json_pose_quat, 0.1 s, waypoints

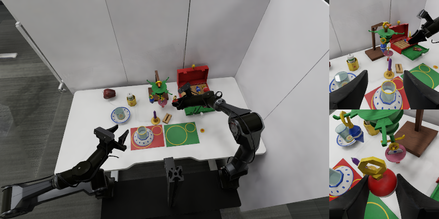R 387 -81 173, 41 67 -62, 71 -66 -25, 37. L 188 190 269, 83 -50 -25, -52 -86 0, 50. Camera -181 10 975, 55 -2 -84, -7 -100 -1
{"right": {"position": [0.387, -0.081, 0.173], "rotation": [0.271, -0.846, -0.309, -0.339], "gripper": 0.037}, "left": {"position": [0.188, 0.190, 0.269], "rotation": [0.164, 0.762, -0.211, 0.589], "gripper": 0.050}}

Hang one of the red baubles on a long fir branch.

{"right": {"position": [0.387, -0.081, 0.172], "rotation": [0.265, -0.848, -0.307, -0.340], "gripper": 0.000}, "left": {"position": [0.187, 0.190, 0.269], "rotation": [0.160, 0.761, -0.209, 0.592], "gripper": 0.051}}
